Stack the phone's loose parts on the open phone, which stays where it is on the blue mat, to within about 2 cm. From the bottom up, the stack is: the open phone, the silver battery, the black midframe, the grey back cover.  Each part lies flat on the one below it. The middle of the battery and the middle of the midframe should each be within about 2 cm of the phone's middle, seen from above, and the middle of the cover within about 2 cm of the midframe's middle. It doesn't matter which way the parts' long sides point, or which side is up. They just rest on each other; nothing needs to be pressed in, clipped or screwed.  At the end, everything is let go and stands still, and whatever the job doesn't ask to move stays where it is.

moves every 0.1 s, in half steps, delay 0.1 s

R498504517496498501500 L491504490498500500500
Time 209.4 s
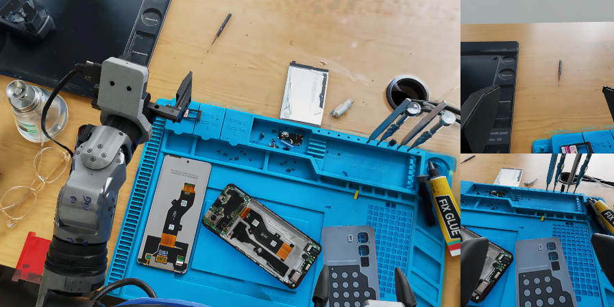C573 R535660260507533594600498494082e524626177 L471653324531528591595499468082e450648241

R494506534494494501500 L481506480494500501500
R490512560488492501500 L466508463490498502500
R487518573482488500500 L458510455488498503500
R484526595476486502500 L446514439486500503500
R481536606470484503500 L437514431485500506500
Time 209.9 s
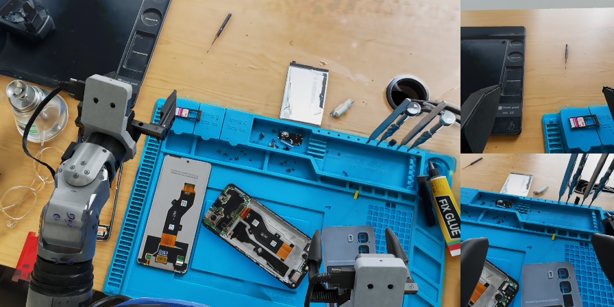C573 R532661276497538593600499503082e528638192 L463657316529536589595500469082e446648235

R481546616466496502500 L432514426483500506500
R484556617459510502500 L432514426483498504500
R482558618459522502500 L438514433483498504500
R483558615461524499500 L441512438484498504500
R493554603466524496500 L451508450488498503500
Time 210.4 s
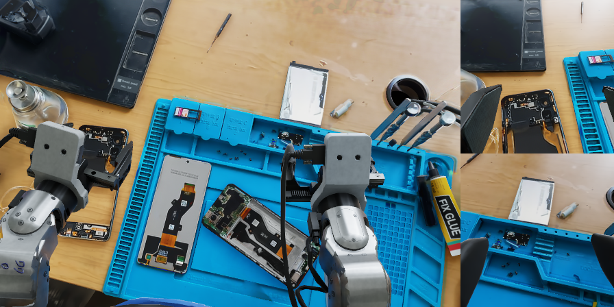C573 R525666302497554584600503501082e528649225 L450661301526549583595500470082e439645223

R495548594472522497500 L456508457490498502500
R497536579479520497500 L468504469492500502500
R497528571483516498500 L473504476
R499518552487512497500 L484502485
R498512540491508498500 L488500493
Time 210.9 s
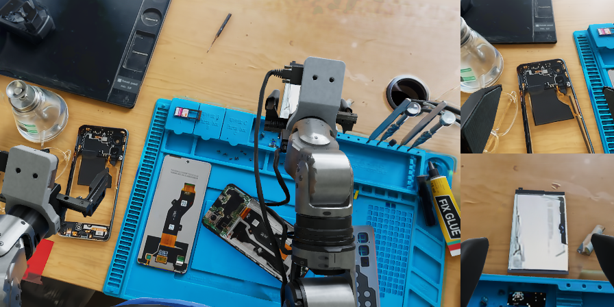C573 R523675322509569572599502486082e520640248 L443662293526554580595499470082e436642216

R498502523495504497500 L493502496
R500494515 L493502496
R499488511 L493504496
R497482513505500497500 L493504496
R497482513505500497500 L493502498
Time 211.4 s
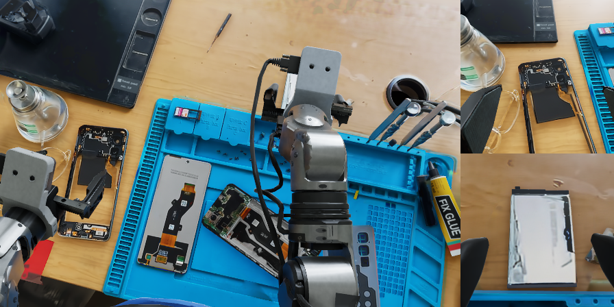C573 R523677323511572569599501483082e520637252 L443662293526554580595499470082e436641216

R497480513505500497500 L496500499
R500486510
R500492506
R499496502
hold
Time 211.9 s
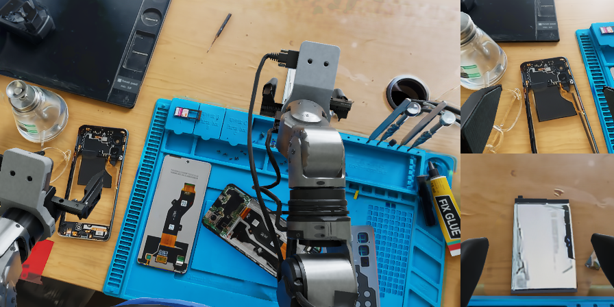C573 R523675325512570570599500483082e520636253 L442662293525554580595499470082e435641216

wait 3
R508506506500500502493
R516516513500500500493
R511528512
R506538507
R501536504
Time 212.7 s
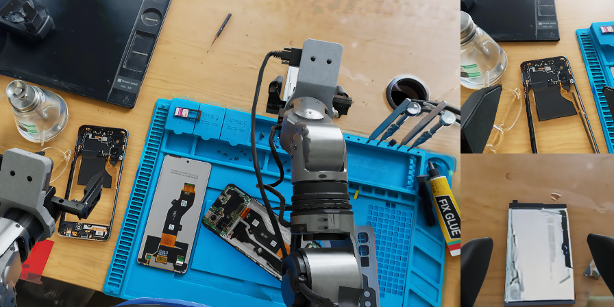C573 R524678327512570571599500483075e521635254 L442662293525554580595499470082e435641216

R503530503
R504522501
R504518501
R504512501500500502477
R504506501500500502477
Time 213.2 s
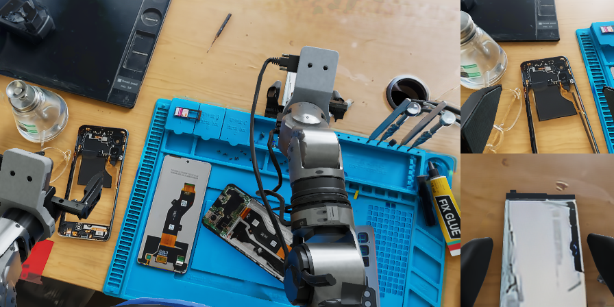C573 R524683327512570571599500483065e521634255 L442662293525554580595499470082e435641216

R504502499500502500488
R504502499500502500490
R504502499500502500490
R502502500500500500490
hold
hold
